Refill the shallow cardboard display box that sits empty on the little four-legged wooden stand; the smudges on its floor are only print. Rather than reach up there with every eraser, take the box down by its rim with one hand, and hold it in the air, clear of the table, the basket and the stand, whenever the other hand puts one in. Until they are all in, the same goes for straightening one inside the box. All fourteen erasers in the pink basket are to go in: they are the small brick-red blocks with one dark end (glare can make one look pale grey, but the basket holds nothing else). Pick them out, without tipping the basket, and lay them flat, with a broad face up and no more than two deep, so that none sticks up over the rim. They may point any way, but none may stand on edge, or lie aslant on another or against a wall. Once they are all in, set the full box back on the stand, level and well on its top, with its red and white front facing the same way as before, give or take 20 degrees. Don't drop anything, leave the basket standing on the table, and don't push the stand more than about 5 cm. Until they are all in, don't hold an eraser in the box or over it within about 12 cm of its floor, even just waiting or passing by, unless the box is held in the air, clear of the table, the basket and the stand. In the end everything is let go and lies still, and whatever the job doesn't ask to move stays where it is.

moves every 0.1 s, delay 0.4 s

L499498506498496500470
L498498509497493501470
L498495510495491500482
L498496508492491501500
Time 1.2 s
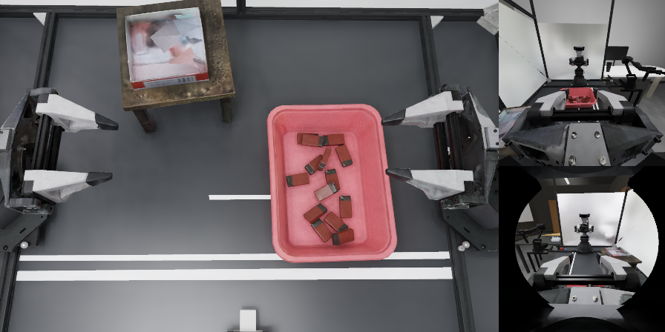C574 R545621292400495502502496600058 L465624290600497495495497400058

L498498514489486503500
L497499521487482505500
L497502524486479506500
L497504525487479507500
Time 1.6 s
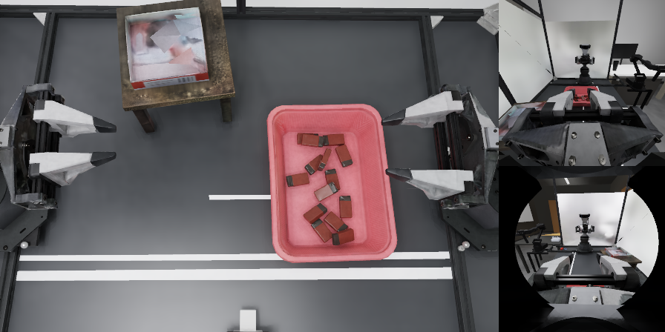C574 R545621292400495502502496600058 L465625294600499504504498400028

L498504524489479507500
L498502523490480507500
L498502522491480507500
L498501522491480506500
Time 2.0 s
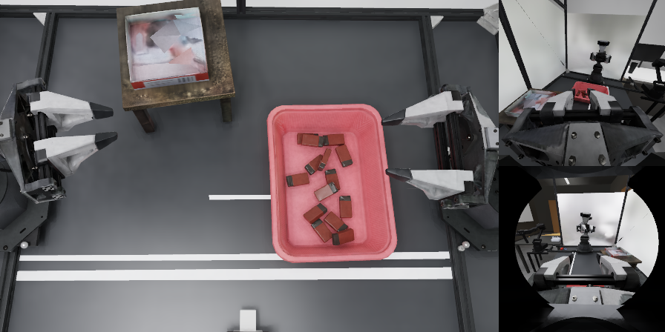C574 R545621292400495502502496600058 L463627302596508526527488404028

L498500522492480506500
L498500523493480506500
L497500524493480506500
L497501525492480506500
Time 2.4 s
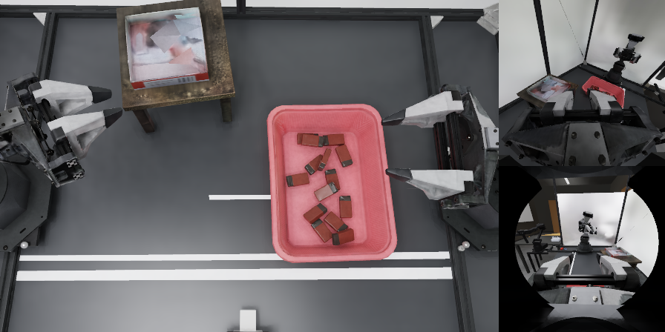C574 R545621292400495502502496600058 L461631311584522549553482417028

L497500525492480506500
L498500525492480506500
L498500524493480506500
L498501524493480506500
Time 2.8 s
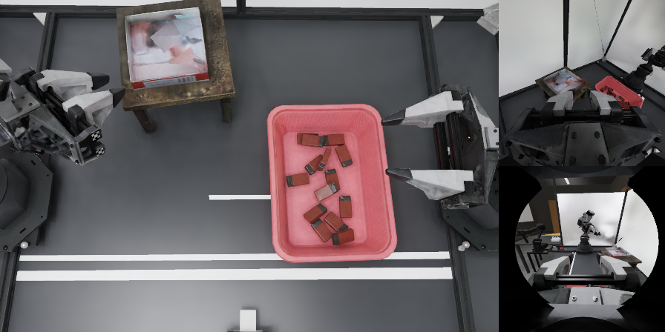C574 R545621292400495502502496600058 L459634320567535566574480436028

L498502523493480506500
L498503523492480506500
L498505522492480505500
L498507521492480505500
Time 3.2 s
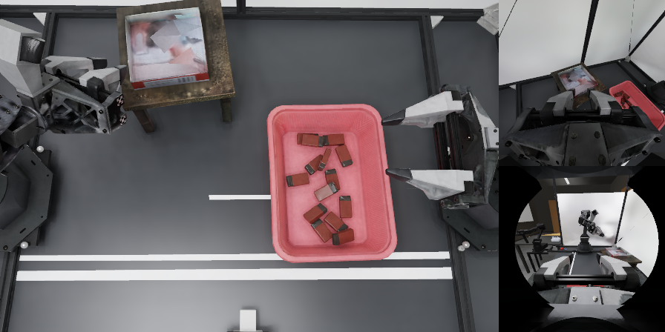C574 R545621292400495502502496600058 L457636328544547576590483459028

L498508519493480504500
L499508516494482504500
L500504511496487502500
L501502508497492501500
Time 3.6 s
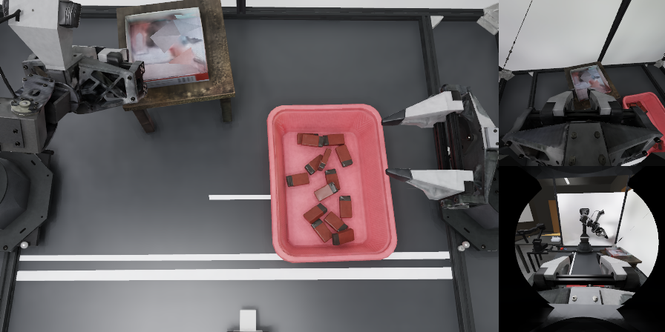C574 R545621292400495502502496600058 L455640335521557579598488482028

L501501506499494500500
L501501505499495499500
L501500505500496499500
L501500505500497499500
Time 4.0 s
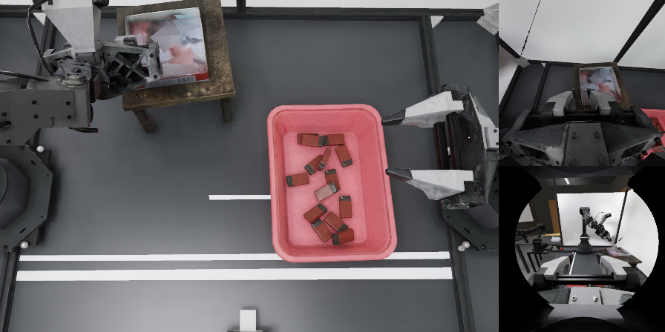C574 R545621292400495502502496600058 L454646341497565576600497507028

L501500505500497499500
L501499505499497499500
L502496504500498498500
L502494503501499497500
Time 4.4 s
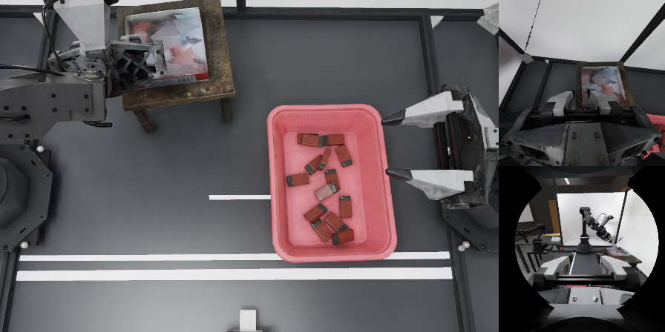C574 R545621292400495502502496600058 L453649342491567574599499513028

L503493502
L503492502501500497500
L503492502
L503492501
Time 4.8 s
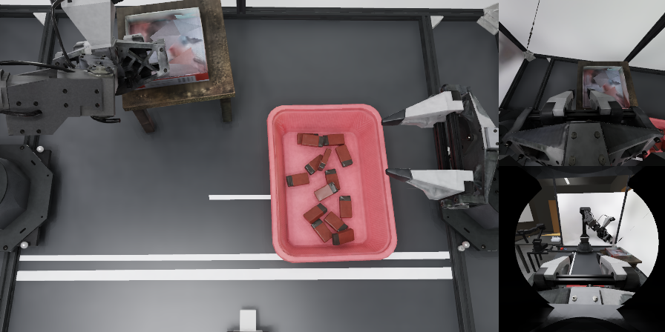C574 R545621292400495502502496600058 L453651343487568572599501517028

L501494501
L501494501
L501495501
L500496500
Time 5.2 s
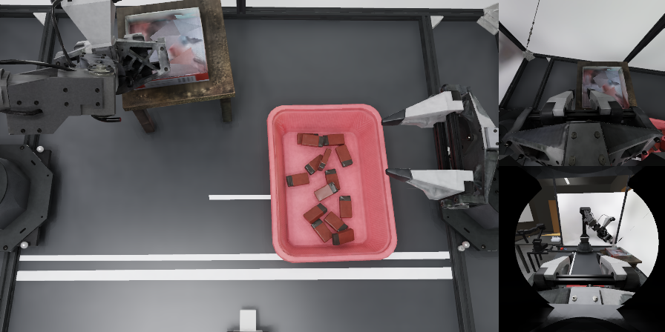C574 R545621292400495502502496600058 L453651343487568572599500517028

L500497500
hold
hold
hold
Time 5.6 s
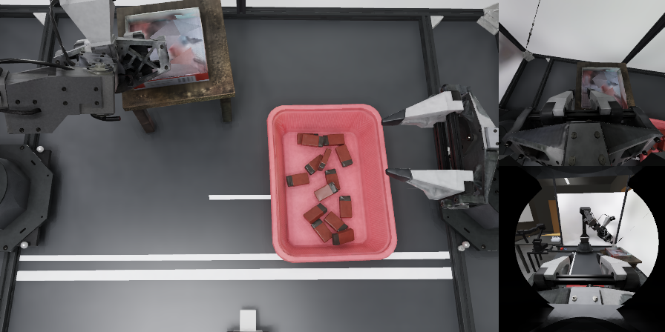C574 R545621292400495502502496600058 L453650343488568573599499517028

hold
L500513499501501501500
L501523499501502502500
L500530498500503503500
L499531497499503504500
L499525497499503504500
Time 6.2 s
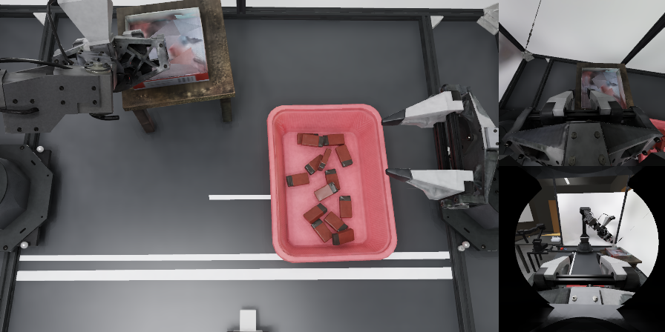C574 R545621292400495502502496600058 L454649343489567573599498517028

L499522497500502503500
L499521497
L498519498
L498518499499500502500
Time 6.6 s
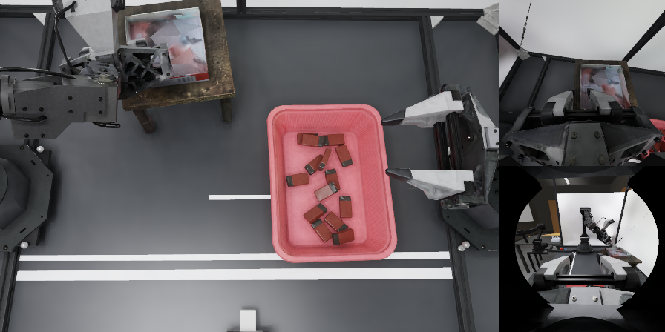C574 R545621292400495502502496600058 L454655344490567574599497515028

L497518499
L496517499
L497517499499500502500
L496514499
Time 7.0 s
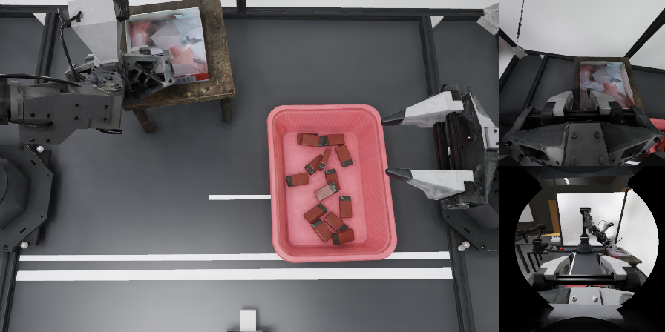C574 R545621292400495502502496600058 L454659344491567574599496515028

L496511499
L496509499500500503500
L496509499
L495509499499500503500
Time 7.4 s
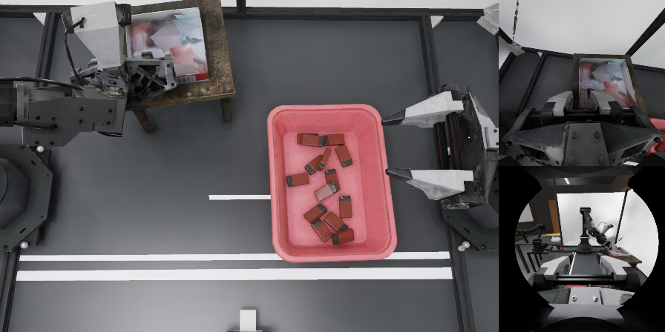C574 R545621292400495502502496600058 L455662344492567574599495515028

L495509499499500503500
L497507499
L497505499
L499502499
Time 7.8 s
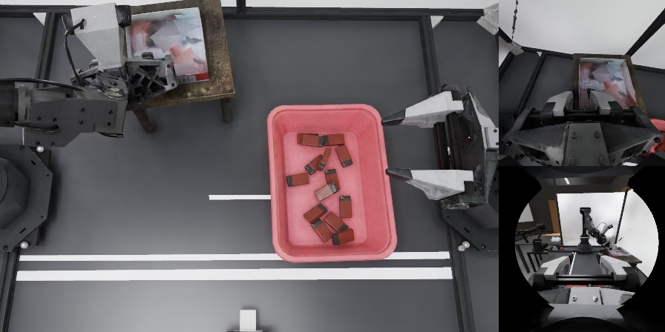C574 R545621292400495502502496600058 L455663344492567574599495515028

hold
hold
hold
R494507501494500494478 L500500500500500500472
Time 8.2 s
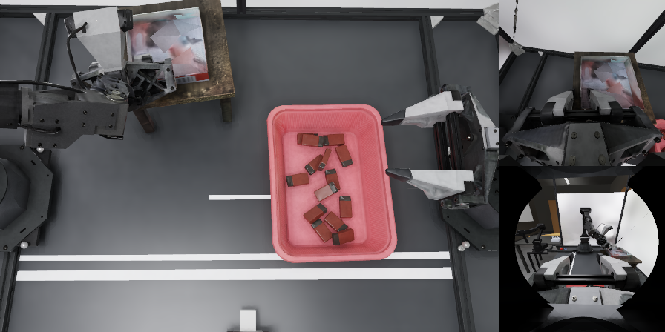C574 R545621292400495502502496600058 L454665343491567574599497515028

R488513503488501488478 L500500500500500500472
R485516503486501485488 L500500500500500500485
R485517503486502485500
R486517502486502485500
R487517502486503485500
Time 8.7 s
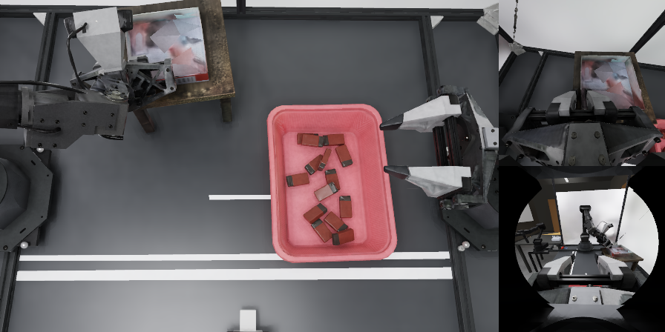C574 R545622292400497502502498600049 L454665343491567574599497515015

R489517502486503485500
R490516502486504486500
R491516501486505486500 L502488500
R492516500487505486500 L502477500500499498499
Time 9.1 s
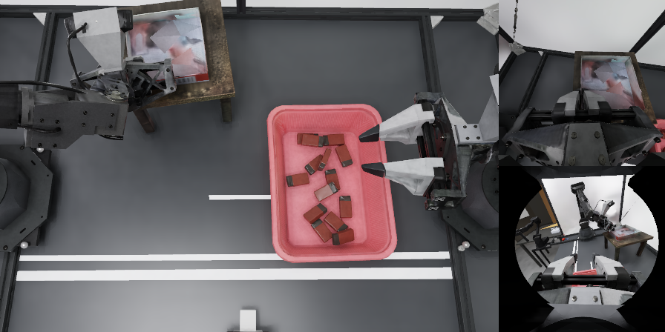C574 R540631293402519503506518598037 L454665343491567574599497515002

R493516500488506486500 L506469491
R494516500490506485500 L509464483501501496499
R496515500491505486500 L514476471501502497499
R497512498491504487500 L517487464500502498499
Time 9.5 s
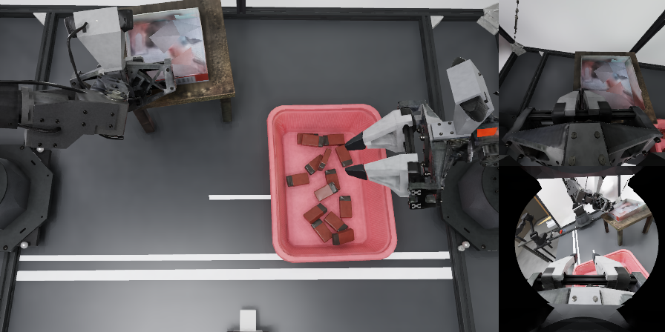C574 R537639293407538502516535592037 L453664343490567573599498516002

R497508498493504491500 L514495469
R498508499493505491500 L514497469
R498509499492506490500 L515497466500501499499
R498506498494504492500 L514496470
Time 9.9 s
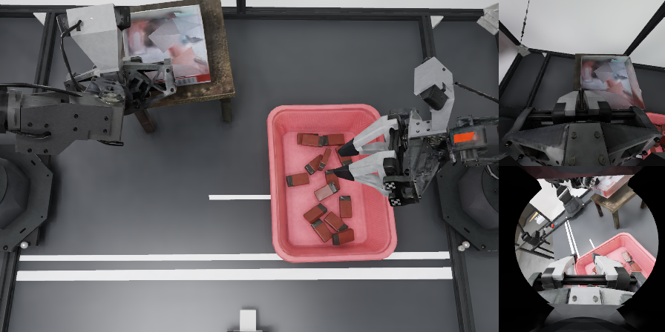C574 R536647294416555503532544584037 L456656337490567574599497516002

R499506499494505492500 L515496468500502498499
R499507499493506491500 L515496465
R499506499494505492500 L514496470500501498499
R500506500494506491500 L514496468500502499499
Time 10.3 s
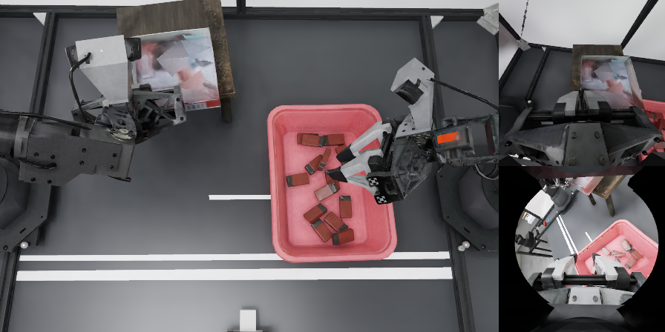C574 R536652294424565502543548577037 L459656327490567574599498515002

R501507501493507490500 L515495465
R500505500495506492500 L513496470
R501505501495507491500 L513496467500502498499
R502507501494508490500 L514496465
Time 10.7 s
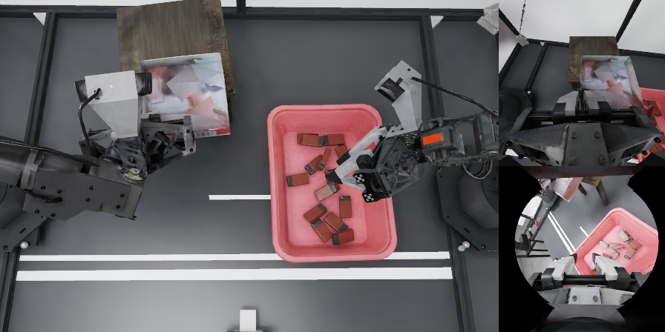C574 R537657294433574502556549567037 L464656315492567574599497513002

R501505501496506492500 L512496469
R502505501496507491500 L513500468500502499499
R503506502495509490500 L514503465
R502503502496507492500 L512502470
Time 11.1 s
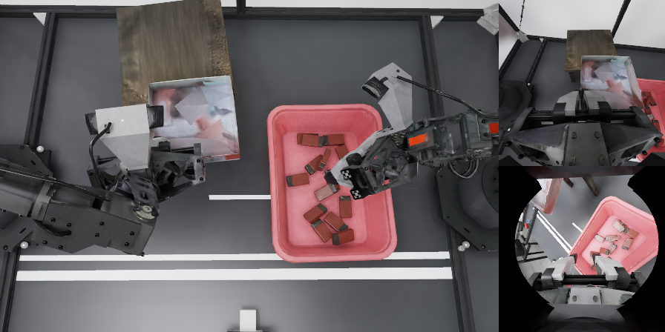C574 R538661294443582501568546557037 L468656304493566575599498512002

R503504501496508491500 L511511475499502498499
R504504502496510490500 L511522479499502497499
R503503501497508492500 L510521483499501497499
R503503501497507492500 L506525489500502499499
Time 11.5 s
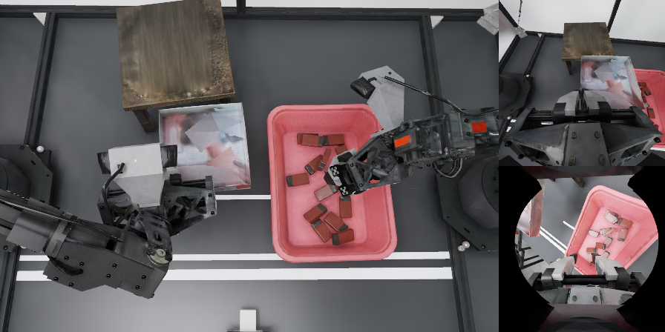C574 R540665294455589500579540546037 L472658293494566575599498510002

R504503502497508491500 L503531495
R504503502497508491500 L501529498501502500499
R505502502497509491500 L500532498
R506503501497511489500 L502534497
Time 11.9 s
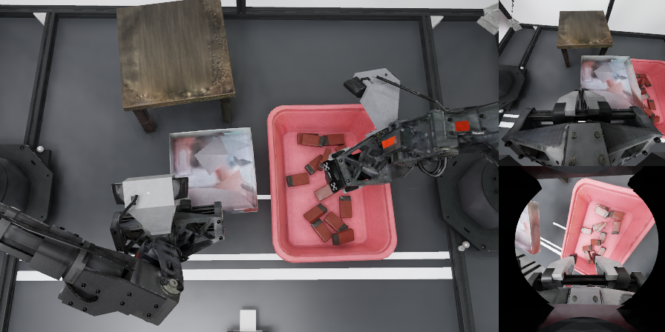C574 R542668294466594500588532535037 L475666287496566575600497508002

R505501501498508491500 L501528498
R505501501499509491500 L501526498501502500499
R506501502499510490500 L502524497
R505501501499508492500 L501519498
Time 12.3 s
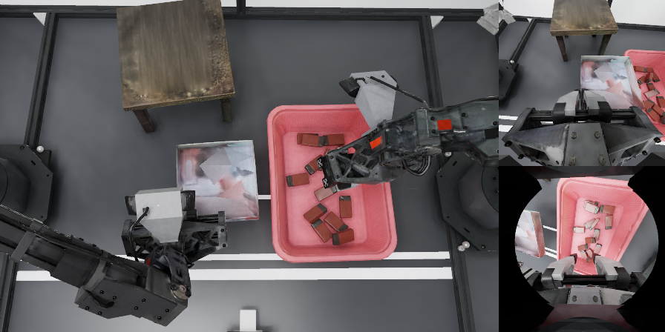C574 R544671294478597499595522522037 L475678287496565576600497507002

R506500501499509490500 L501513498500503499499
R508501501498512488500 L501511498
R506504501499509492500 L500506498
R503505502500504497500 L500502498
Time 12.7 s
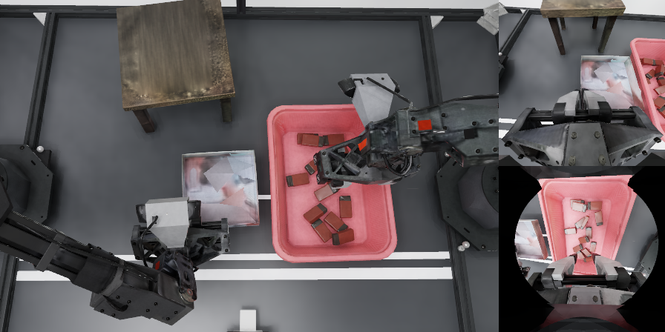C574 R547673294490600498599510510037 L476688286497565576600497506002

R501505501 L500498499
R502506501 L500497499
R503508502 L500497500
R503507502 L500497499
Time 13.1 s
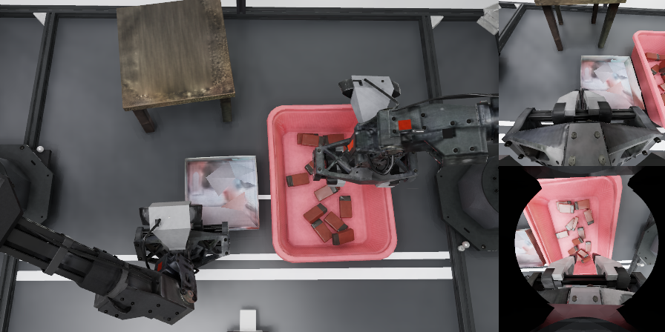C574 R549675294502600497600498498037 L476692286499565576600497504002

R504507502 L500497499
R504504501 L500497499
R504502501 L500497500
R504500501 L500498500
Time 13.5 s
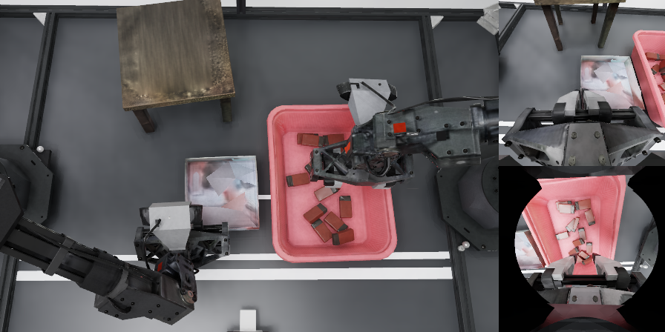C574 R548677294501600497600499497037 L476692286499565576600497504002

R504499501 L500498500
R504499501 L500498501
R504498501 L501498500
R503498501 L500498500
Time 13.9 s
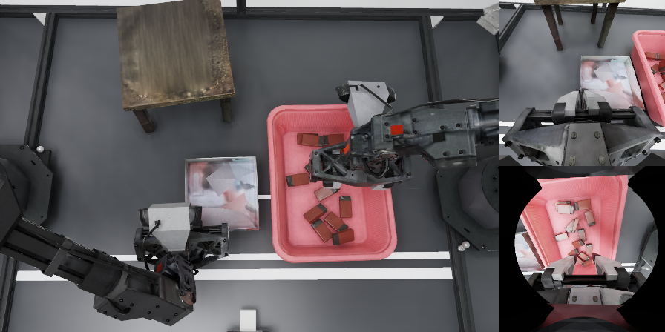C574 R548679294501600497600499497037 L476692286499565576600497504002

R502498501
R500497500
R500498500
hold
hold
